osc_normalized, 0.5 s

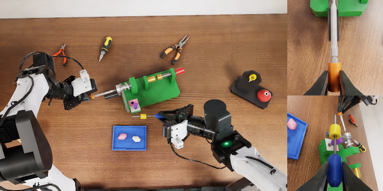R 249 -27 149, 39 84 -38, 71 -1 70, 16. L 346 231 82, 13 -53 -84, -96 -27 2, 14. Camera 39 34 883, 36 0 -93, -2 -100 -1

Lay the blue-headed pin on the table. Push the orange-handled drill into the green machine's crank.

[0.000, 0.000, 0.000, 0.000, 0.000, 0.000, 0.97, 0.023, -0.082, -0.001, 0.006, -0.001, 0.010, 1.00]
